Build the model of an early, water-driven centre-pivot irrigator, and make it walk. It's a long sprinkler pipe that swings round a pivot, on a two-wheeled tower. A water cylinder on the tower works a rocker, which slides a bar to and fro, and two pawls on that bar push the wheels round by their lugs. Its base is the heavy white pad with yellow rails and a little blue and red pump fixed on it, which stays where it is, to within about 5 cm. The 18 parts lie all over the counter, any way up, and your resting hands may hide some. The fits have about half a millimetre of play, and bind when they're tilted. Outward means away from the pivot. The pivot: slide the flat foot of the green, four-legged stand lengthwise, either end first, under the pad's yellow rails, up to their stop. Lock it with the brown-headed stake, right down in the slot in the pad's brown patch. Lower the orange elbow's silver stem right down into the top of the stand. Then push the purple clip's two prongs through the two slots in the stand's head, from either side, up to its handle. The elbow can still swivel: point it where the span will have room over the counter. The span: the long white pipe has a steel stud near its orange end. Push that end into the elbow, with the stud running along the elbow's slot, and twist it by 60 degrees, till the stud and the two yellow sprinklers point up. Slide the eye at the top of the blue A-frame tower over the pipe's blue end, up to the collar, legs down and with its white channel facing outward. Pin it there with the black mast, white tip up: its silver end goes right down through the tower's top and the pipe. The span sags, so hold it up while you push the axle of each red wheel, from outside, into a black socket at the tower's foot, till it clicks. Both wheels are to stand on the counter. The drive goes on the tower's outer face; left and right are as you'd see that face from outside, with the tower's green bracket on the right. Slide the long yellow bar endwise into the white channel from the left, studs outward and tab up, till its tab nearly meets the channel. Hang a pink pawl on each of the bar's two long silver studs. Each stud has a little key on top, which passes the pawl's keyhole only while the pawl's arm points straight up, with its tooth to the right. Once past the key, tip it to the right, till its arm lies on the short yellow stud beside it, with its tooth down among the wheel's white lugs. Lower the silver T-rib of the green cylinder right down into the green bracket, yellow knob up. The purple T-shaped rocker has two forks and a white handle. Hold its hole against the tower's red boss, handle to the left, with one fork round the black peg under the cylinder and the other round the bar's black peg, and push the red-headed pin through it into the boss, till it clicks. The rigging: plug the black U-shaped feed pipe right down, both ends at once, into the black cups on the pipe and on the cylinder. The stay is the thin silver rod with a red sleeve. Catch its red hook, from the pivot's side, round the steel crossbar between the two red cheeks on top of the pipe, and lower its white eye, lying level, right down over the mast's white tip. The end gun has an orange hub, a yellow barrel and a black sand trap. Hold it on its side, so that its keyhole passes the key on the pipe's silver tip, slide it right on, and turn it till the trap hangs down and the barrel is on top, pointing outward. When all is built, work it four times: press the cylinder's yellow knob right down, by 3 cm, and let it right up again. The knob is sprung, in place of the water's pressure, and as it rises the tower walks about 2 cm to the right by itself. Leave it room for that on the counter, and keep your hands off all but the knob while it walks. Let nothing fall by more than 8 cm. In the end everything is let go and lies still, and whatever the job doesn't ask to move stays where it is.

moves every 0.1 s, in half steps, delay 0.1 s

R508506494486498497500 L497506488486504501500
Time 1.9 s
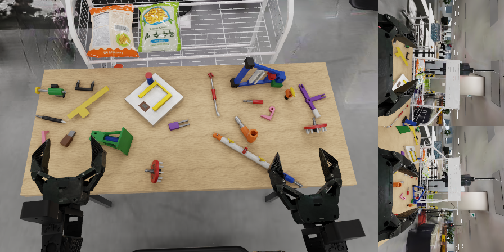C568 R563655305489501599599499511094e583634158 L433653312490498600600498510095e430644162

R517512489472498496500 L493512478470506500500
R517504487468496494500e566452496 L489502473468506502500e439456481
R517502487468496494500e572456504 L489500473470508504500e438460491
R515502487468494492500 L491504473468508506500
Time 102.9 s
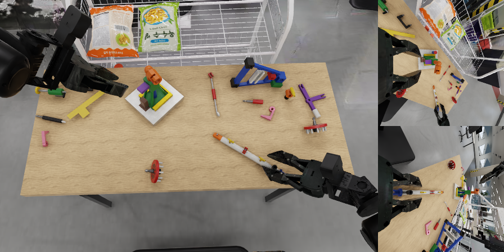C568 R557704307428551546553500585034e621632202 L457664348551581528568482429044e397608258

L453484473502508470500
L449492483501502480500
L453494483505500478500
L451484477510504470500
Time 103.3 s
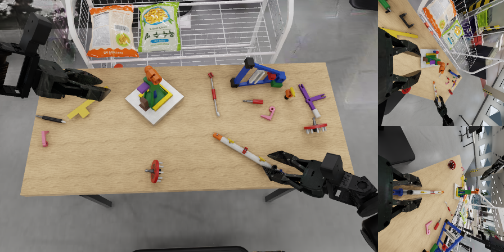C568 R557705306428552546553500585034e621632202 L447661343566570527561471426044e388607247

L447496483505500480500
L455494483507502478500
L447486477510504472500
L445498483505500482500
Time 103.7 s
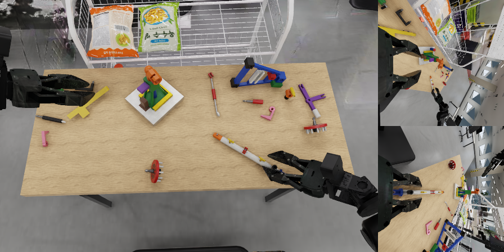C568 R557705306428552546553500585034e621632202 L438658339579554529552465422044e384608238

L453494485513502483500
L445486479523504479500
L447500483517500487500
L453498483517500489500
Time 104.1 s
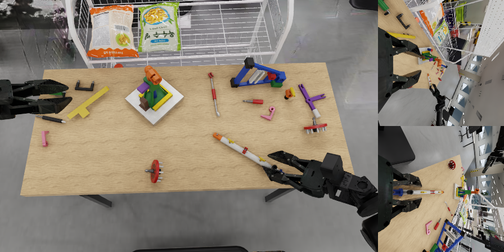C568 R557705306428552546553500585034e621632202 L428656335586540532546468417044e382608232

L445486479525502485500
L449496483517500489500
L455498485516502497500
L459490486524504501500
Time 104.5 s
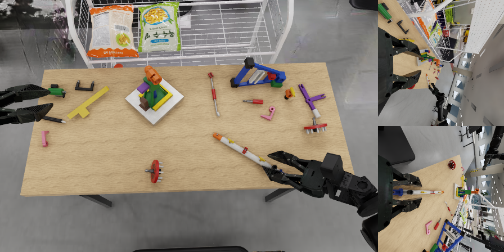C568 R557705306428552546553500585034e621632202 L417655331589527536542477412044e381611229

L457496488522502503500
L472498490512502501500
L478496493510500501500
L480494495512500501500
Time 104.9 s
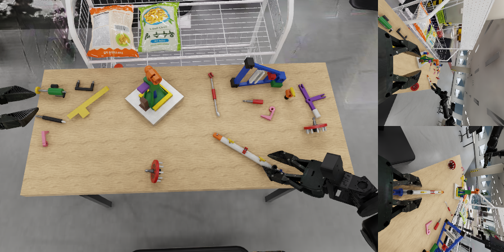C568 R557705306428552546553500585034e621632202 L409653328590524537540490409044e382613229

L482498495510502501500
L486498495508502500500
L486496497506500500500
L486496497506500500500
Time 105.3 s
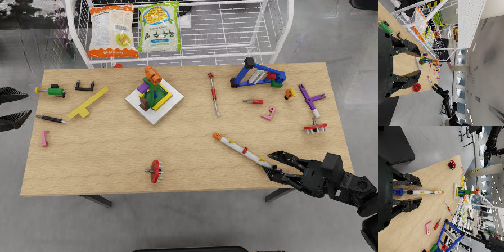C568 R557705306428552546553500585034e621632202 L406653327590523538539496408044e383614229

L488496497508500500500
L490496497508502500500
L494498498
hold
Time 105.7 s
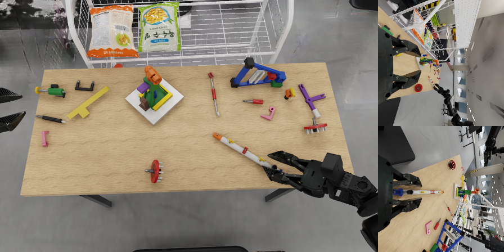C568 R557705306428552546553500585034e621632202 L403653326590522538539501408044e383615230

L502496502
L504496502
L504496502
L502498502
hold
hold
L504496502
L504496502
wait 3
R486514507
R473526517
R469526516
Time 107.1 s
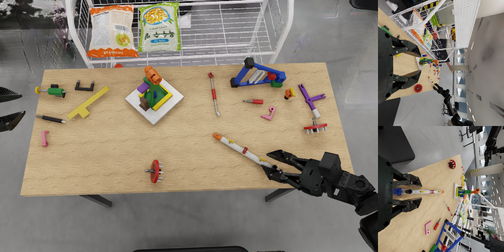C568 R557705307428551546553499585034e621633202 L403652326590521538539501408044e383615230

R475520515
R479518511
R481516509
R490510505500500498466
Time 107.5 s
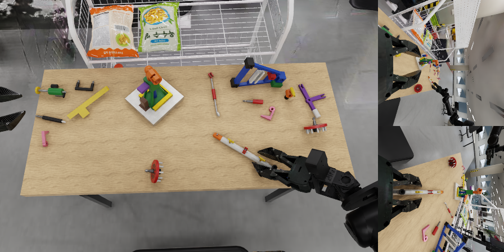C568 R551709311427551546553500585034e617638205 L403652326590521538539501408044e383615230

R496504500500500498466
R498504498500500500477
R498504498500500500485
R496504496500500500485
